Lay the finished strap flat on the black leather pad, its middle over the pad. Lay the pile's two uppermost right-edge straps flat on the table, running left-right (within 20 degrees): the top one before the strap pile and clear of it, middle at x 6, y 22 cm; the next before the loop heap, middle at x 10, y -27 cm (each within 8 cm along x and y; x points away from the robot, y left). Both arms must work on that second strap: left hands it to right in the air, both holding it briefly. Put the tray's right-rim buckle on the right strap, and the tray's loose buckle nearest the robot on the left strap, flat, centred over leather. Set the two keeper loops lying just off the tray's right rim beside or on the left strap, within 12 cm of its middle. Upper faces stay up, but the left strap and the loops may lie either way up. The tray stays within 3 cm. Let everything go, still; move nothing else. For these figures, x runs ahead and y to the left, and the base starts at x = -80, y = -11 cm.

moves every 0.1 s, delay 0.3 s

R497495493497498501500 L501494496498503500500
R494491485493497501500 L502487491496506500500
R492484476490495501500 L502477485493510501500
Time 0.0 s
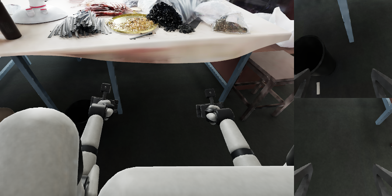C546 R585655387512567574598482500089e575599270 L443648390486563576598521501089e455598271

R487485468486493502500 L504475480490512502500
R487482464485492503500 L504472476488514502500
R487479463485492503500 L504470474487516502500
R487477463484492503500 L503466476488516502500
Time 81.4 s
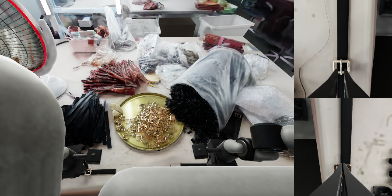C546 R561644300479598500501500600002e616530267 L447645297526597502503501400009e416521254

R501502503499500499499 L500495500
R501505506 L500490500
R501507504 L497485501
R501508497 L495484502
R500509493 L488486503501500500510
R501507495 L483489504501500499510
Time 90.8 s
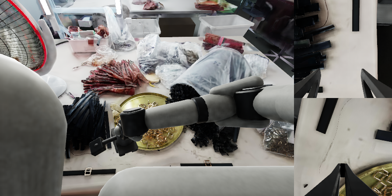C546 R478639311484599494460499592007e563563306 L406627304533594501501501400058e416516251

R470503489500504501494
R480508492
R489515495500501500494
R496517497
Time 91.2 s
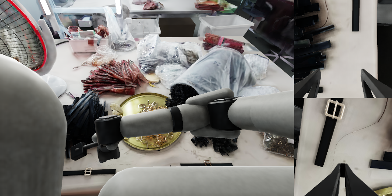C546 R464641307483598494467500594007e550570304 L406627304533594501501501400058e416516251

R498512495
R497506497
R498506498
R499505498e498497501
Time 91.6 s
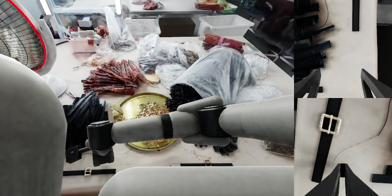C546 R461646306484599495470500595007e545573301 L406627304533594501501501400058e416516251

R499503498e498496502
R500501498500499500514
R500500500500499500513
R500500499500499500511
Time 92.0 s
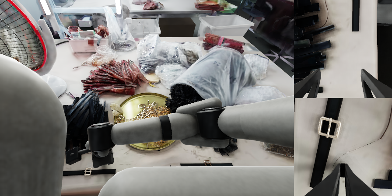C546 R460648305483598495470500595007e544574301 L406627304533594501501501400058e416516251

hold
hold
hold
hold
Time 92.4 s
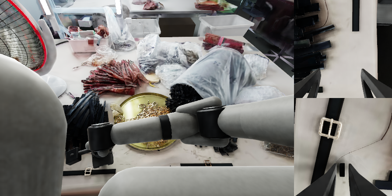C546 R460648305483598495470500595018e544573301 L406627304533594501501501400058e416516251

R502489500
R504477500
R518479502500502499513
R532489505500504498513
R540499506500505496508
R540499508501505497500
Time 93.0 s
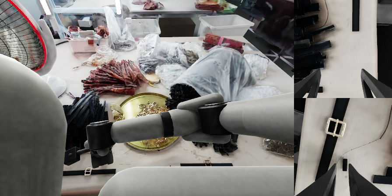C546 R461643304482598495468499595020e546571302 L406627304533594501501501400058e416516251

R538495507501505498500
R540495507501505498500
R527499506501504498500e520491502
R526498506501504498513e519489502
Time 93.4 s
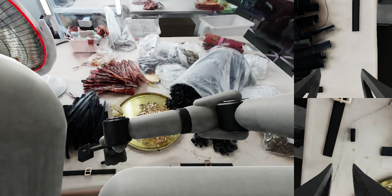C546 R474640305485599495472500596029e557570304 L406627304533594501501501400058e416516251

R531495507501503498513
R539496507501504498508
R526498507501503498500
R525498504501503499500
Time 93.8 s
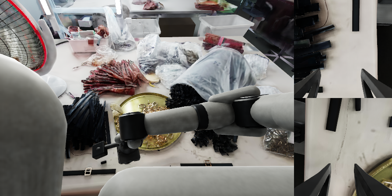C546 R486639306487599496477501597037e566567304 L406627304533594501501501400058e416516251

R530496503501504499500
R541498504501505498500
R527499505501504498500e520486497
R525498503500503499513e519484496
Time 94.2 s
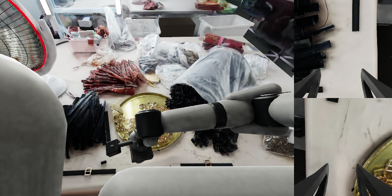C546 R497638306489599497480501598041e575564303 L406627304533594501501501400058e416516251

R529497503501502500513
R542501501501504498508
R528501502501503498500
R525500502501503499500
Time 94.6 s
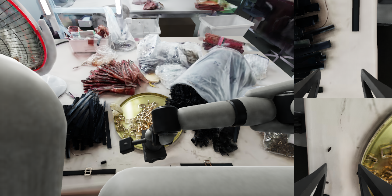C546 R508637307490599498484501599049e585560300 L406627304533594501501501400058e416516251

R528500500501502500500
R541502499501504498500e526476484
R528501501501503498500e515482491
R524500501501503499500
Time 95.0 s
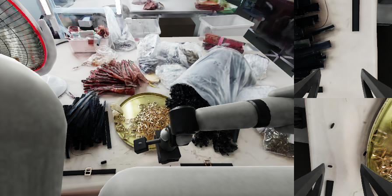C546 R519638306491600498488501599052e594555296 L406627304533594501501501400058e416516251

R528501498
R541504496501504499500
R528501500501503498500
R524501499501502499500
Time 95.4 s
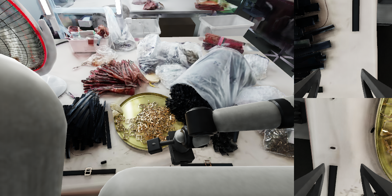C546 R530639305492600498491501600052e601548291 L406627304533594501501501400058e416516251

R528501498501502500500
R541503496501504498500
R527502499501503498500
R523501499500502499500
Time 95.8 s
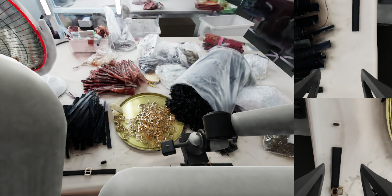C546 R542640304492600499494500600052e607542285 L406627304533594501501501400058e416516251

R523502498500502500500
R530503497500503499500
R524503498
R516505499500501499500e501493496
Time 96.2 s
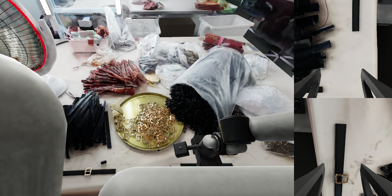C546 R552641303493600500498500600052e612537278 L406627304533594501501501400058e416516251

R511508500e499498500
R508508501501501499500
R504507501
R503505500
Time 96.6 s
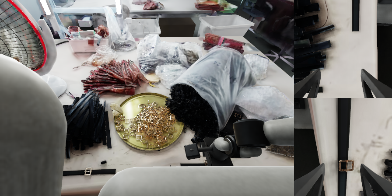C546 R560643301494600499500501600052e614533273 L406627304533594501501501400058e416516251

R501505499
R500506500
R500507500
R499506501
